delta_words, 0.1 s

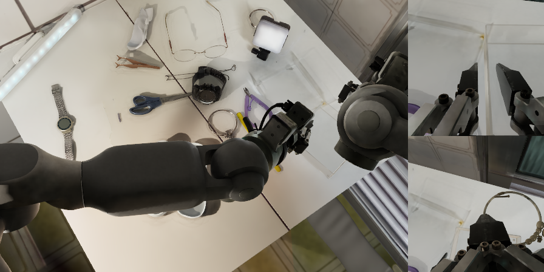R 326 704 382, 31 78 55, 86 1 -50, 3. L 246 813 382, 58 56 59, 71 0 -70, 21. Camera 841, 2 92 38, 100 -3 0

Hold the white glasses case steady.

R right 0 tipaway 0 close 3 L left 3 up 11 near 3 tipaway 0 open 1
